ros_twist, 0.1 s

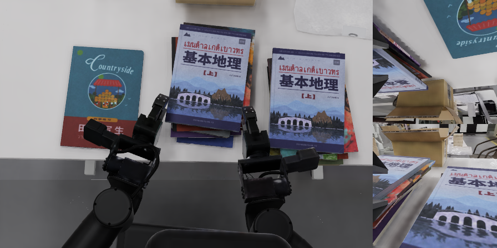R 405 -93 92, 85 17 -49, -48 -11 -87, 37. L 415 116 94, 84 -24 -49, 46 -16 87, 36. Camera 138 31 1152, 22 2 -98, 9 -100 0

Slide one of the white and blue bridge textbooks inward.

right_twist: {linear: {x: -0.074, y: -0.007, z: 0.001}, angular: {x: 0.03, y: -0.01, z: 0.18}}
right_gripper: {position: 0.037}
left_twist: {linear: {x: -0.097, y: -0.007, z: 0.001}, angular: {x: 0.04, y: -0.02, z: 0.20}}
left_gripper: {position: 0.037}
